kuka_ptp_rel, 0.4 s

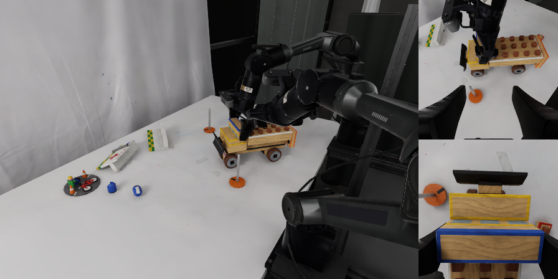R joints 47 115 -92 2 60 -5, 307 26 126, 15 17 -97, 76 -65 0, 95. L joints -43 39 -32 0 37 0, 161 134 233, 56 -52 -64, -70 -71 -4, 62. Camera -47 715 497, 50 -73 -47, -83 -56 0

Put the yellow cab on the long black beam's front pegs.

R: PTP_REL {A1 0.08, A2 0.13, A3 0.17, A4 0.03, A5 -0.29, A6 0.40}
R: GRIP(54.1)
L: GRIP(62.9)
